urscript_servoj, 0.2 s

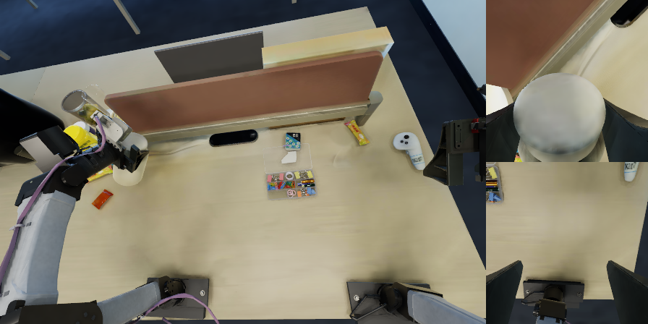R joints -11 85 110 -88 -7 -11, 273 -348 315, 46 3 -89, 4 -100 -2, 87. L joints 22 89 77 -30 38 54, 423 390 235, 77 -35 -53, -58 -73 -36, 74. Camera 149 -11 715, 37 14 -92, -1 -99 -15
servoj([-0.1836, 1.4919, 1.9169, -1.5319, -0.1148, -0.1925]) # right
rq_move(1) # right
servoj([0.3781, 1.5561, 1.3512, -0.5294, 0.6556, 0.9432]) # left
rq_move(39) # left

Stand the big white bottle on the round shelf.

servoj([0.5301, 1.3684, 1.2384, -0.2563, 0.7826, 0.5831]) # left
rq_move(88) # left
